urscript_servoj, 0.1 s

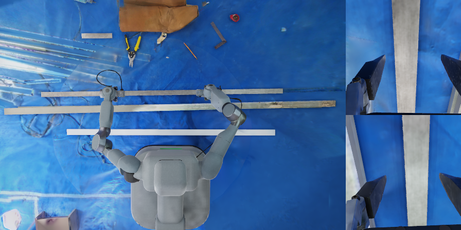R joints 16 61 -114 68 46 -17 -26, 447 -272 58, 0 0 -100, 100 2 0, 69. L joints 40 -50 2 -60 41 2 70, 441 410 59, 0 -1 -100, -100 -1 0, 69. Camera 387 -6 2408, -5 -1 -100, -1 -100 1
servoj([0.2741, 1.0671, -1.9926, 1.1827, 0.8106, -0.2890, -0.4573]) # right
rq_move(83) # right
servoj([0.6982, -0.8811, 0.0272, -1.0397, 0.7110, 0.0405, 1.2155]) # left
rq_move(81) # left

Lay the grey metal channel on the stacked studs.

servoj([0.2566, 1.0847, -1.9855, 1.1476, 0.8165, -0.2794, -0.4665]) # right
rq_move(81) # right
servoj([0.6794, -0.8980, 0.0349, -0.9987, 0.7195, 0.0249, 1.2017]) # left
rq_move(80) # left
